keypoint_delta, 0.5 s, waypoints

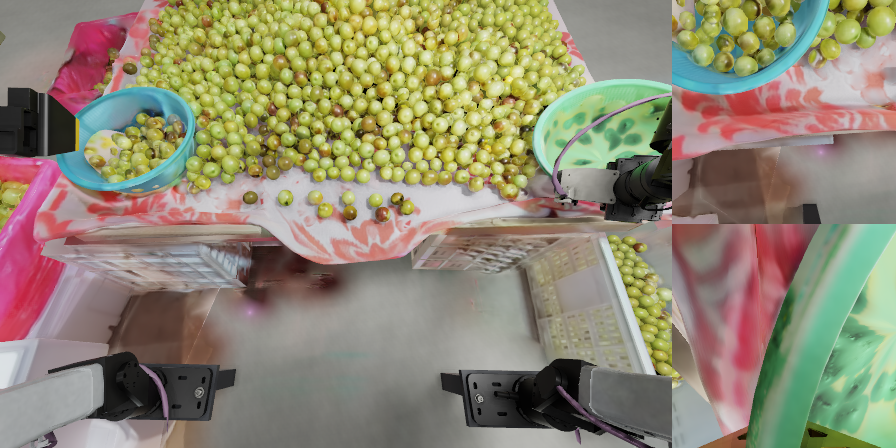R 491 447 260, 45 83 33, 13 -42 90, 8. L -353 253 226, -1 90 43, 100 2 -1, 94. Camera 923, 0 91 42, 100 1 0

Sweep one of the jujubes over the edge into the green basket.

R510437496462513504462522490 L500500500
